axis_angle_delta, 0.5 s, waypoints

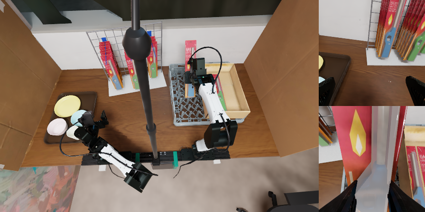R 404 -226 287, 73 -2 -68, 0 -100 3, 37. L 223 337 200, 99 6 -13, 7 -99 12, 91. Camera -186 -19 976, 49 -1 -87, -4 -100 -1

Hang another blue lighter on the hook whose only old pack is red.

right position: 0.6 15.2 -5.1; rotation: 0.01 -0.99 0.16 27.9; gripper: 0.0
left rotation: 0.04 0.46 -0.89 0.1
